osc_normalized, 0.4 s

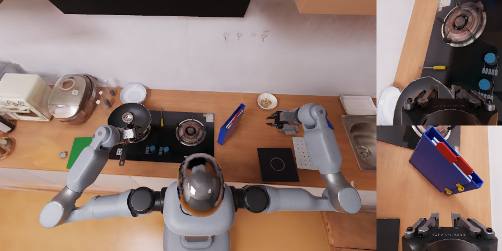R 431 -407 279, 42 28 -86, 90 -3 43, 22. L 402 303 269, 55 -26 -79, -83 -14 -53, 24. Camera -138 24 1257, 49 1 -87, -2 -100 -2

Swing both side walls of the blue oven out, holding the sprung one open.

[0.106, 0.166, 0.025, -0.205, 0.027, 0.187, 0.57, 0.045, -0.262, 0.027, 0.187, -0.074, -0.185, 0.53]
